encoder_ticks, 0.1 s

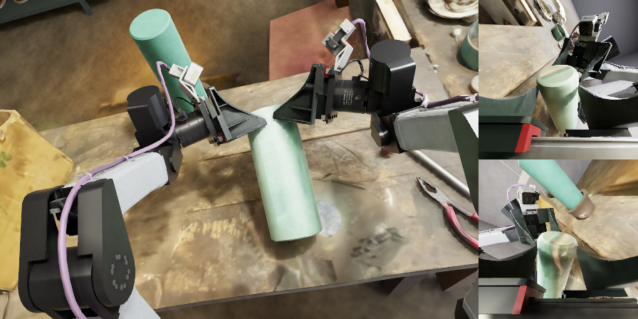R joints 7 110 56 47 -58 43, 419 -19 168, 42 91 -7, 57 -32 -76, 87. L joints -2 108 60 26 64 -32, 412 52 163, 36 -92 -16, -53 -34 77, 87. Camera 2 -5 701, 52 14 -84, -9 -97 -22
2132,3301,2686,2577,1391,2539,87,2022,3272,2729,2346,2780,1683,87

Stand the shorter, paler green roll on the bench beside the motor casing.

2147,3270,2725,2585,1340,2513,87,2005,3237,2769,2344,2824,1713,87
